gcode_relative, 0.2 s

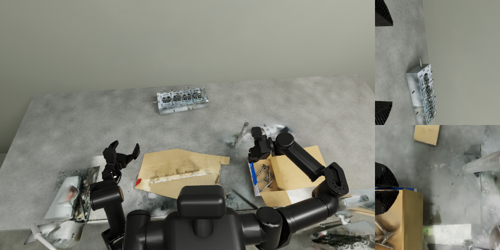R 389 -335 98, 12 0 -99, -1 -100 0, 3. L 482 345 253, 94 -22 -27, -23 -97 0, 105. Camera -95 35 1244, 55 -1 -83, -6 -100 -3

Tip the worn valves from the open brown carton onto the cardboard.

T1 G91 G1 X-19.1 Y33.4 Z29.9 A0.5 B-4.7 C2.1 S0.0
